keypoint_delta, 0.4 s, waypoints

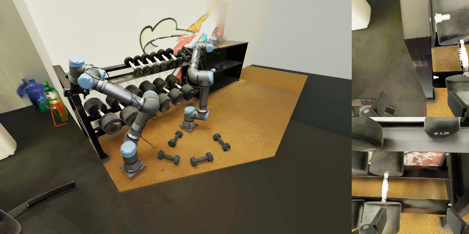R 261 407 1832, -43 81 40, 69 1 72, 87. L -712 464 938, -43 88 20, 71 19 68, 88. Camera 1029, 0 55 83, 100 0 0

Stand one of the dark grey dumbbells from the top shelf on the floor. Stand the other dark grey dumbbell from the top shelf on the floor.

R476458582484481524487476521 L550420601477455558483483547
